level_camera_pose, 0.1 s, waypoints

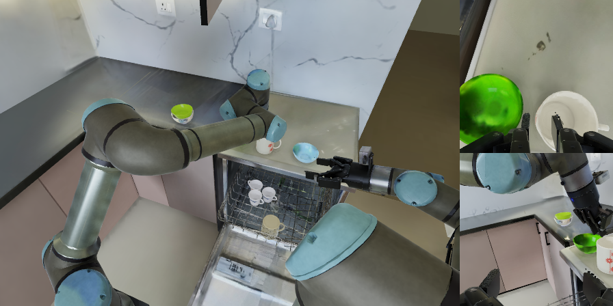R 255 607 573, -80 29 52, 58 18 79, 88. L 122 704 898, 11 92 37, 98 -3 -20, 26. Camera 199, 0 69 73, 100 0 0
R564652393420529552558518579088 L530676474511592537598497480026

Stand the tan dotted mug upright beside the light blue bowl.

R564652393420529553559518579088 L530673474512592537598496479026
